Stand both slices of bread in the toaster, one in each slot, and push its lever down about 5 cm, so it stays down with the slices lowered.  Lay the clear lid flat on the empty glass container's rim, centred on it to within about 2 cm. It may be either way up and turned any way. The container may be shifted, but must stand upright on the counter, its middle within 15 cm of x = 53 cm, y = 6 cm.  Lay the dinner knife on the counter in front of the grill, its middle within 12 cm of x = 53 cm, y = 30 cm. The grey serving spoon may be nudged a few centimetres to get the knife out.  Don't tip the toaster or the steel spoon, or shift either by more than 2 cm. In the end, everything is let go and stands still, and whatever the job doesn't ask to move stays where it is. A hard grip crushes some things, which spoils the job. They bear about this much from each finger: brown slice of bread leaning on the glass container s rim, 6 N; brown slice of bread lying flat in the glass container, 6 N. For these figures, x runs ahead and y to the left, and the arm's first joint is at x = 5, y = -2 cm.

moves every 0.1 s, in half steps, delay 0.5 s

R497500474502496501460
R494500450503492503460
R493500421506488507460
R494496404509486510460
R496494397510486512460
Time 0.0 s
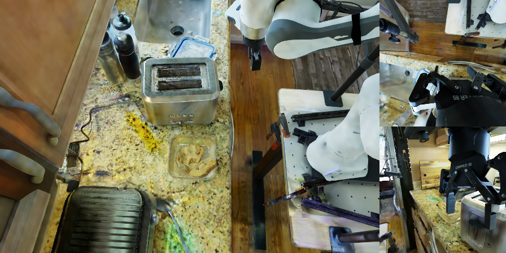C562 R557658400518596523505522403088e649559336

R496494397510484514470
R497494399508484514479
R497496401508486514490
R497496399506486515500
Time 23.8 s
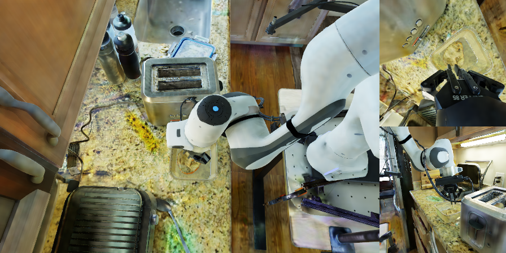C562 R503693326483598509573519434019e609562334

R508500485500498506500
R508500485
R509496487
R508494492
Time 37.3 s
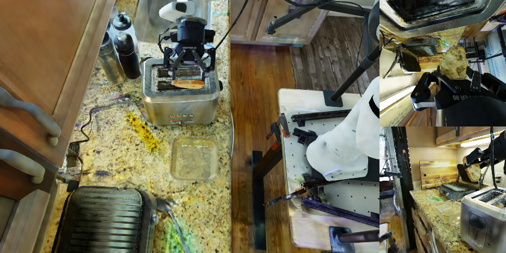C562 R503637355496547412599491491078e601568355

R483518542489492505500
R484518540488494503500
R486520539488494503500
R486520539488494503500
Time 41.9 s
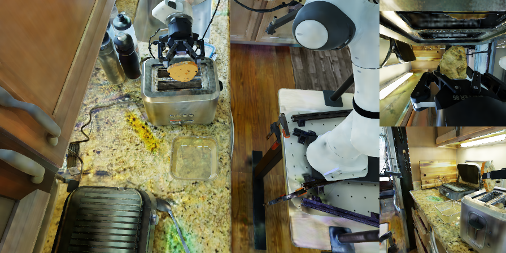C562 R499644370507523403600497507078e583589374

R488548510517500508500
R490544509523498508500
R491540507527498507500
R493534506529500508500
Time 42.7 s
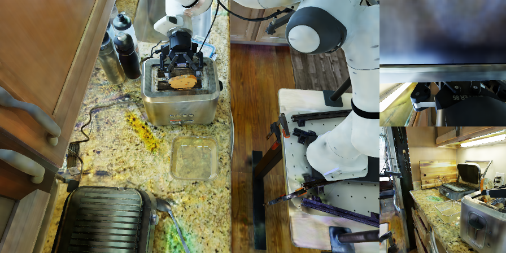C562 R499660372507531405600497506078e581592375

R497518503521500507500
R499512502512500507500
R499512502506500507500
R497512505504500505500
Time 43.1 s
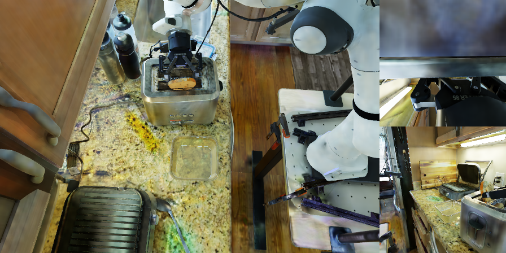C562 R498663372507543410600497506078e582588371

R497512503504498505500
R495510504
R496506501
R496502499
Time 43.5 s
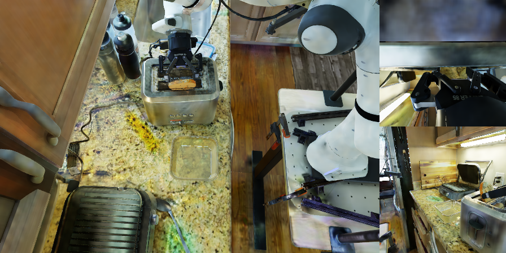C562 R498664372506551414600497506078e583585368

hold
hold
hold
hold
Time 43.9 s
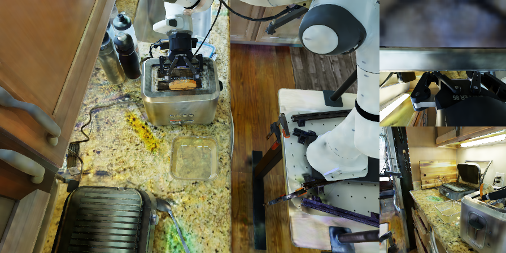C562 R498665373506552415600499506078e583584368

hold
R498500501500500500510
R498500501500500500510
R498500501500500500507
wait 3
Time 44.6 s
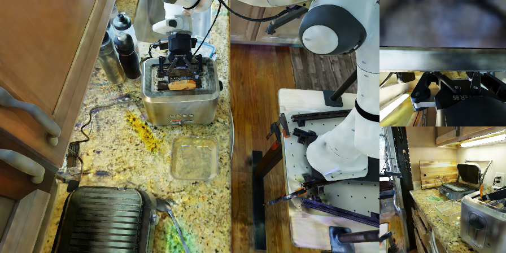C562 R498665373506553415600500507080e583584368

hold
hold
hold
hold
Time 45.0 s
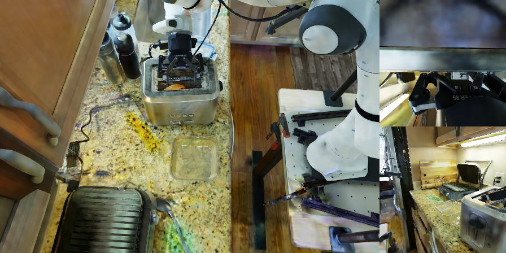C562 R498665373506553415600500507088e583584368

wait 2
R502480501501504498500
R505460503501506498500
R512444505504516493500
R520436505507526488500
R531438506510536483500
R540446503511544480500
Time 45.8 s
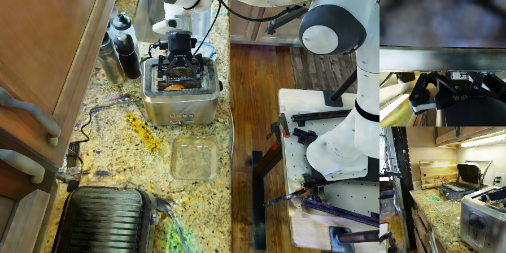C562 R498665373506553415600500507088e584584367

R551456498513550478500
R559464494513552478500
R567476488513552478500
R574484484513552478500
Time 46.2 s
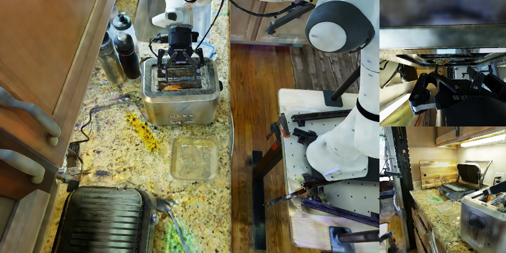C562 R498659374502555417600497501088e587581366

R582492481513552478500
R586496480513552478500
R588496480511552478500
R588496480511552478500
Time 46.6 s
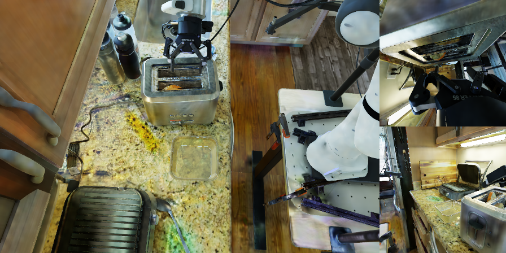C562 R502653377490562422597488478088e597572360

R588496480511552478500
R588498480513552478500
R583502479513552478500
R579506478513552480500
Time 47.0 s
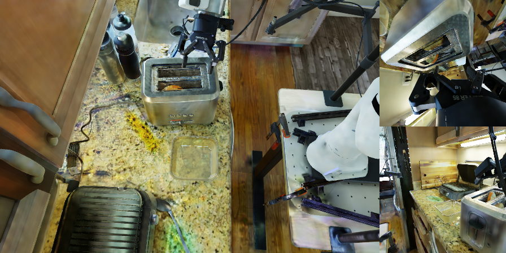C562 R510651377480570431587481455088e610563352

R571518478513552480500
R565526480513552480500
R559538481511552480500
R554544485511552478500
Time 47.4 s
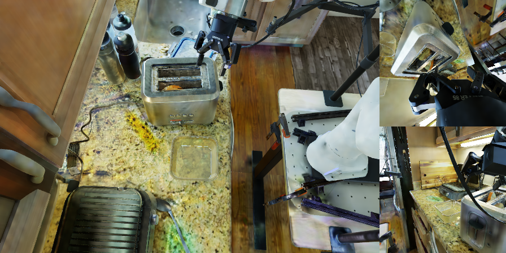C562 R521650377472578444569476432088e627559343

R546556487511548480500
R541564491511546480500
R529570492508536485500
R521570492506528490500
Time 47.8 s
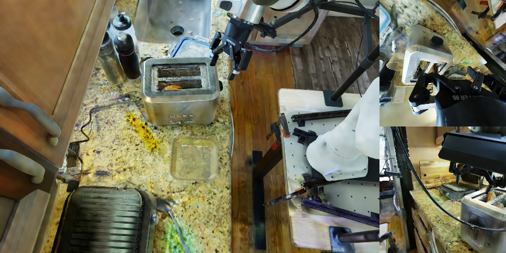C562 R528652376468584456551477417088e638558336

R515556496502518493500
R512550497499512496500
R506544498497510497500
R499540498495508497500
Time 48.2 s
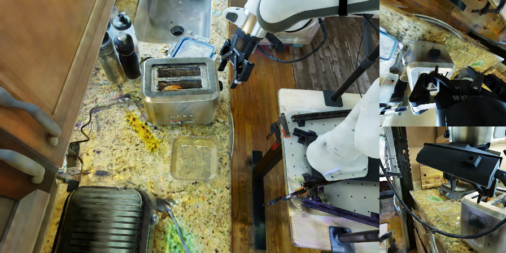C562 R532660375468590471528479406088e644559330

R496538495496506499500
R494534493494506500500
R493532491494506500500
R495532489494504502500
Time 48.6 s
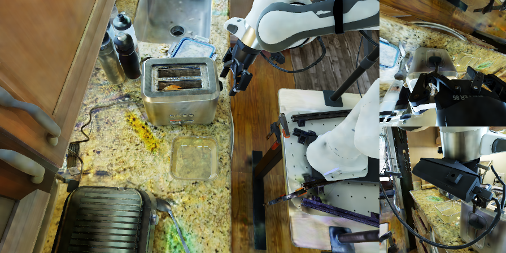C562 R534667375469592475523481404088e643559329

R495532489494504502500
R495528489
R497522490
R499516490
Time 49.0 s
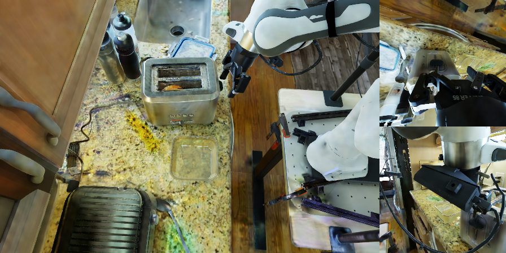C562 R533670376470592475521481404088e641558331

R500514492
R500512492
R500512494
R501508496
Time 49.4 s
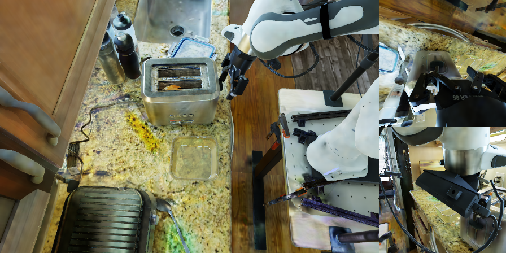C562 R533672375469592475520481404088e640558332

R501504498
hold
hold
hold
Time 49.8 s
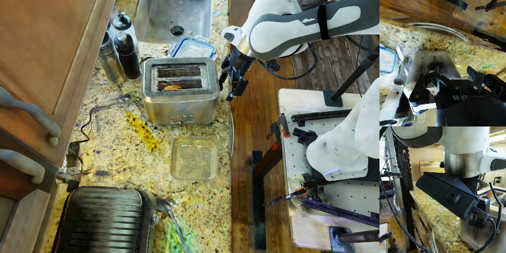C562 R533674375469591474520480404088e639558332

hold
hold
hold
hold
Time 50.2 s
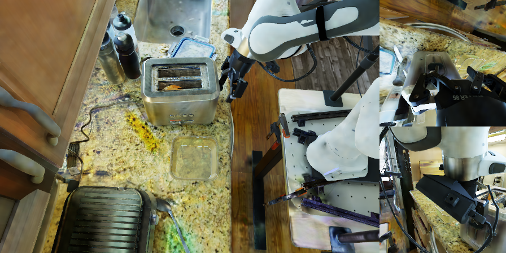C562 R533675374469591474519479404088e639558332

hold
R500504500
R500510500
R500516500
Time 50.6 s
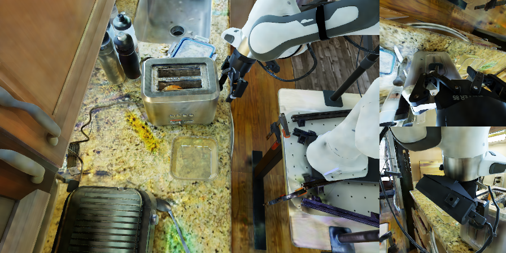C562 R533675374468591474520479404088e639558333

R500518500
R500522500
R499524502
R499526502
R499524502
R499524502
R499526502
R499528502
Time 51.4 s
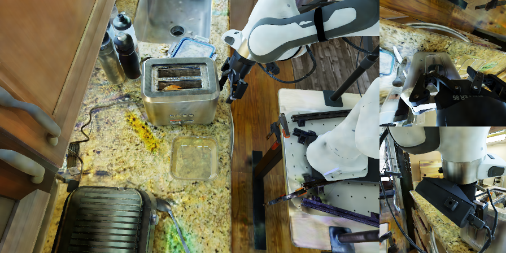C562 R533677374468591474520479404088e638558333

R499526502
R499526502
R499526502
R498528501
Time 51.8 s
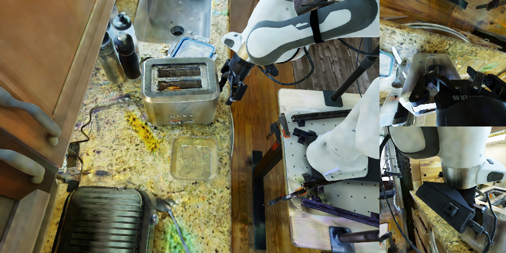C562 R533679374468591474520479404088e637558334

R498526501
R498526501
R498528501
R498528501
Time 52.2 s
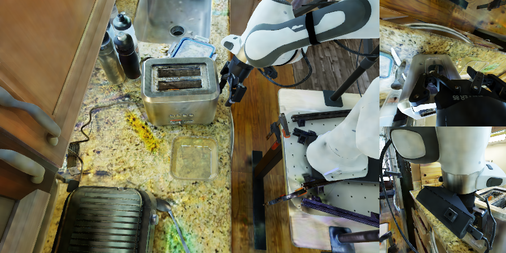C562 R533682374468591474520479404088e635558335

R498526501
R498526501
R498526501
R498528501
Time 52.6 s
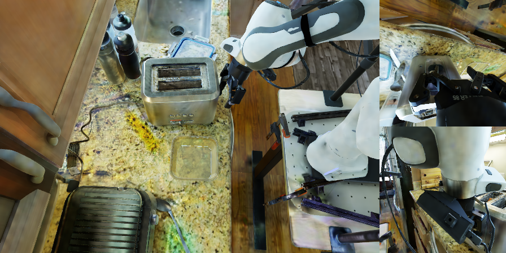C562 R533684374468591474519479404088e633558336

R498526501
R498526501
R498526501
R498528501
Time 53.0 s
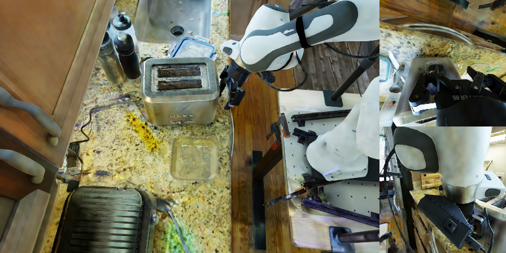C562 R533687374468591474519479404088e631558337

R500526500
R500526500
R500500500
R500500500500500500500
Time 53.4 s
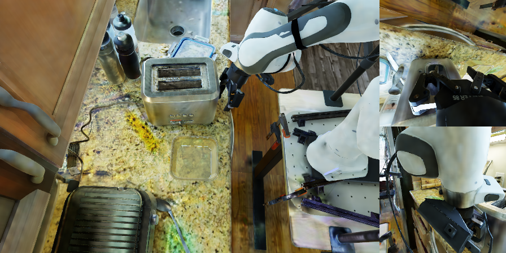C562 R533690374468591474519479404088e629558338

hold
hold
R508472500
R515446502501500498500
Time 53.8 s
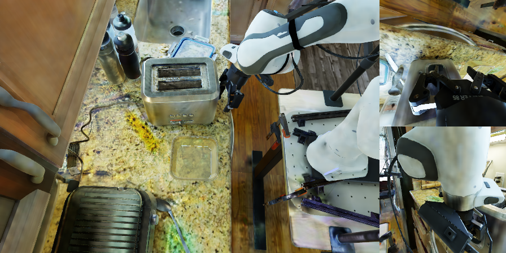C562 R533691374467591474519479404088e629558339

R524410520503506495500
R533382537502514493500
R534372563504522491500
R535372582506530490500
R527398590507532488500
R519424590507532488500
R512446588506532486500
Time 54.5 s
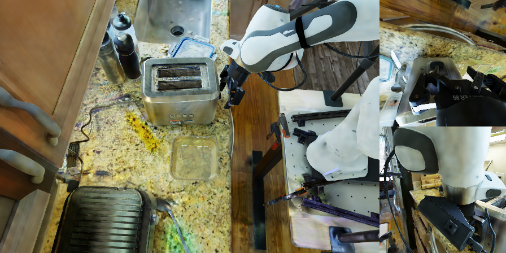C562 R534683377468592476518481403088e634558336

R502466591504530484500
R495478595504530484500
R487486595504528484500
R475498598502526485500
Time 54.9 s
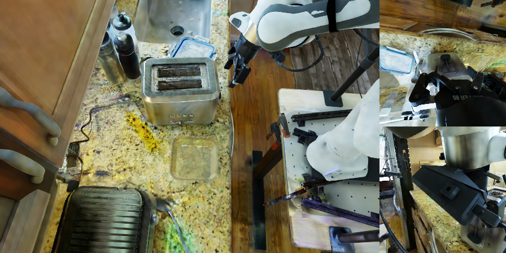C562 R536666390466593486503486401088e642558331

R465506599503524487500
R458512601503522487500
R447518600505520488500
R438522598505518488500
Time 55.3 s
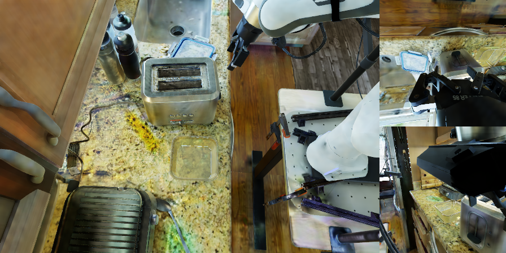C562 R537661401467594494490490401088e641558331

R433526595504516491500
R446522573502512491500
R444522574502510493500
R442522576502512493500
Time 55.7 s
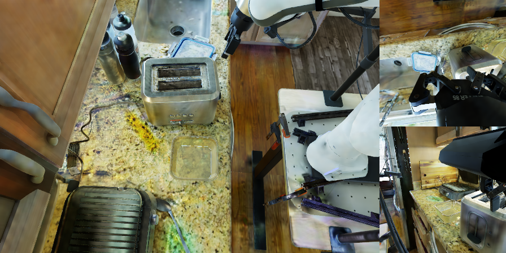C562 R533661413470595498480492402088e633558337

R434522585504512493500
R447518571502510493500
R442522574503510495500
R440524577503510495500
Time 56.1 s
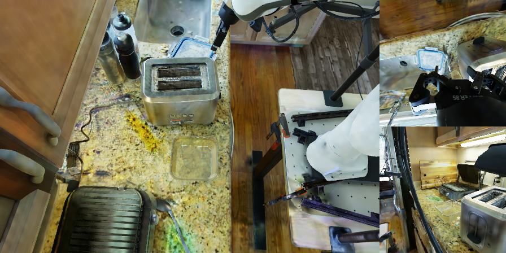C562 R525664425473596502473494404088e622560346

R434524585503512495500
R445520571503510495500
R443526572502510493500
R442532574502510493500
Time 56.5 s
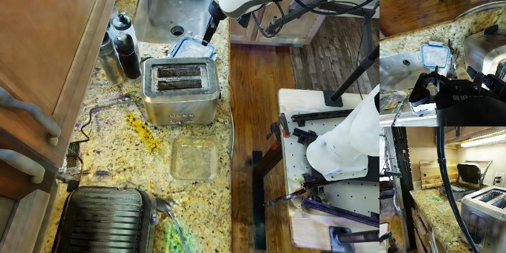C562 R517667433474596504470496405088e614563353

R435536580502512493500
R433548579500510494500
R432558577500510494500
R435562572498510494500
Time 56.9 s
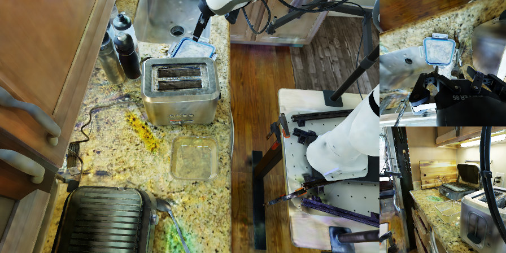C562 R510669441474596506467497406088e607566359

R437570565498508494500
R437574559498506494500
R444572551498506494500
R446572544498506494500
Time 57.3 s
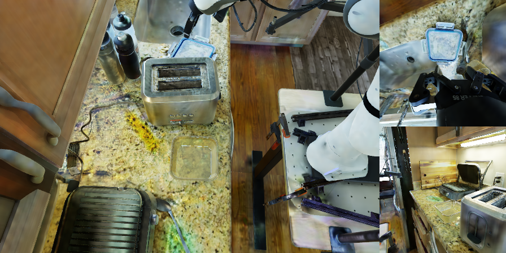C562 R502674450475596509464499407088e599572366

R451566539499504496500
R456558535501504496500
R469540529
R472534526
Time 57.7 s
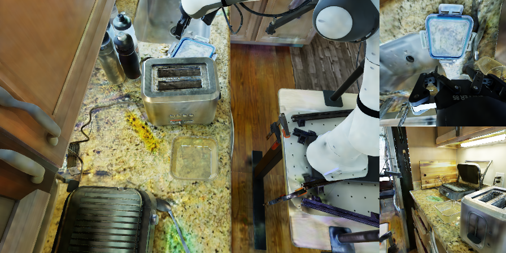C562 R493685458476597509462499408088e590583373

R478528525
R479526522
R483526521499504496500
R484524519499504496500
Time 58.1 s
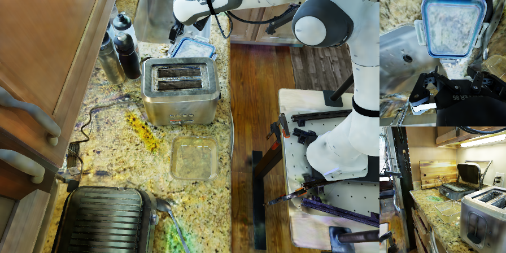C562 R488693461477597509462499408088e584590377

R486522518499506496500
R488522516499506496500
R488520516499504496500
R491518513499504496500
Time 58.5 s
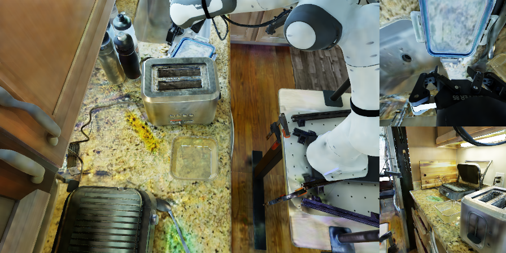C562 R485697463476597509462500407088e582595379

R495512512499504496500
R497508511499504496500
R498506509499504496500
R500504508497504497500
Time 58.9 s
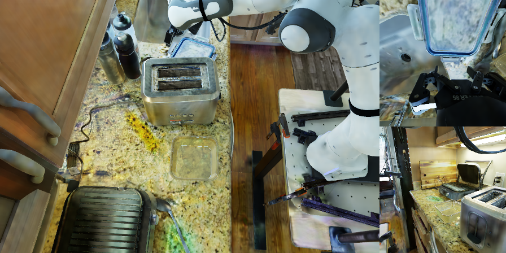C562 R483700464476597510462500408088e580598381

R500504508497504497500
R502504506497504497500
R504504505
R503502503
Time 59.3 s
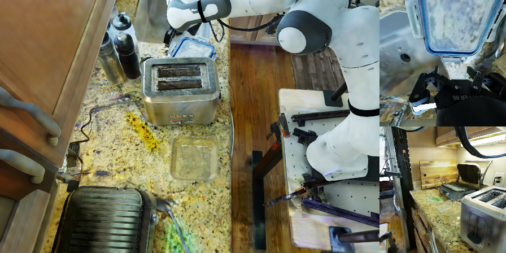C562 R482701465476597510462500408088e579600381

hold
hold
R499498496
R498498494
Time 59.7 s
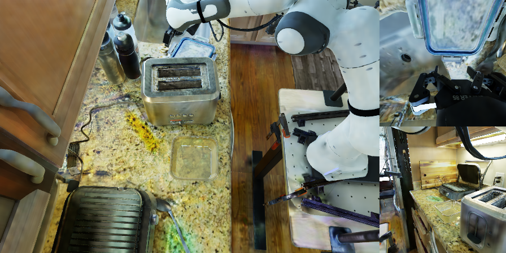C562 R482701465478597510461500408088e579601382

R499500496
hold
hold
hold
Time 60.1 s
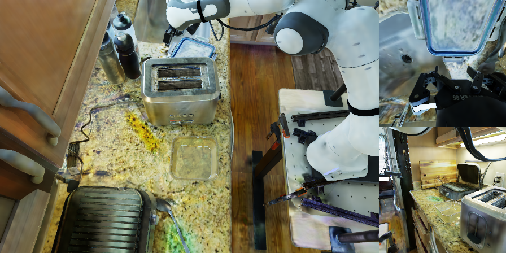C562 R482701466478597510460500408088e579602382

hold
R499522496
R495546495
R494564493
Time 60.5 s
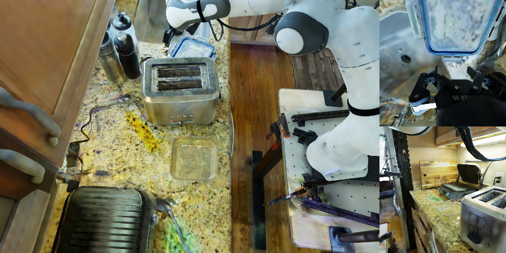C562 R482701466478597509460500408088e579602383

R493572498
R502554499
R510534499
R528514494505494503500
R545502490505490503500
R562496485503484503500
R577490479503480503500
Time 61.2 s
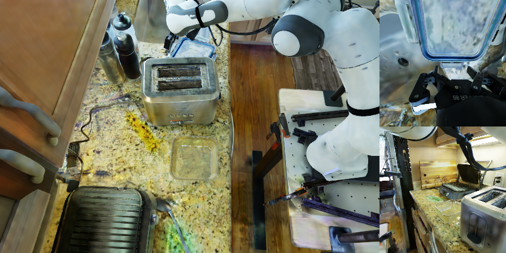C562 R482709464480598507460499408088e578604383

R586492474503478503500
R589490471503476503500
R588492467503476503500
R588490465502476501500
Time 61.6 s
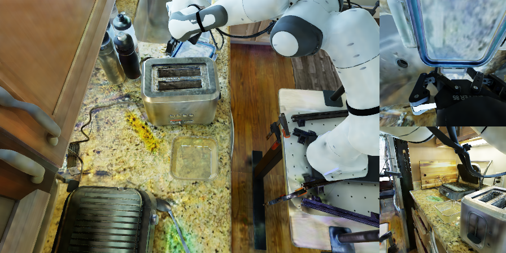C562 R485714464479598508462499408088e579605384

R586492466503478503500
R580492465501480504500
R564490470501486504500
R559492473501490504500
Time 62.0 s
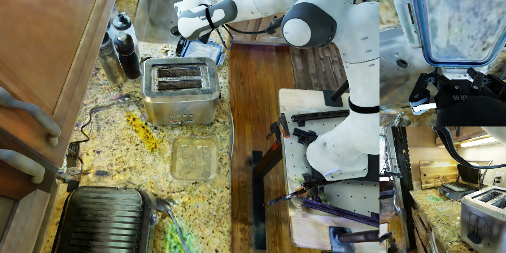C562 R496714463478597506472499404088e585597385

R550492478503492503500
R543492482504494505500
R537492485504496505500
R534492487504498505500
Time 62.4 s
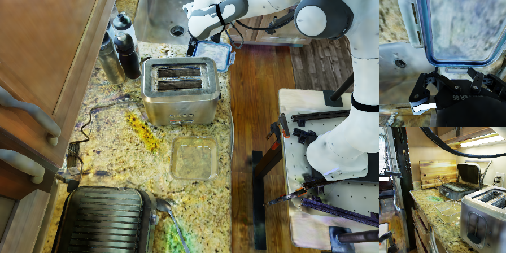C562 R505713460478598504480499402088e589592385

R532492489504498505500
R530490490504498505500
R531490491502498506500
R526492491
